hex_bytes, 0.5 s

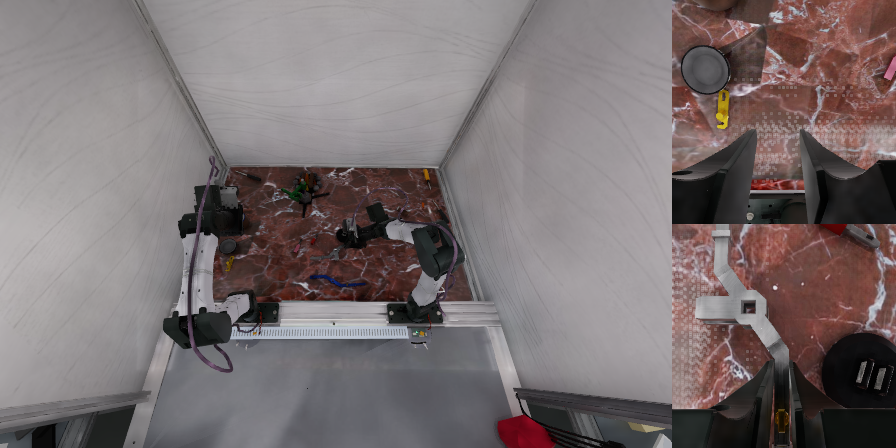R 56 919 446, -86 51 -8, -10 -1 100, 10. L -330 736 415, -1 82 57, 100 0 1, 28. Camera 964, 1 86 51, 100 -1 0

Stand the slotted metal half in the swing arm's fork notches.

A0F92980261175D640FFF800800800800800800AF6
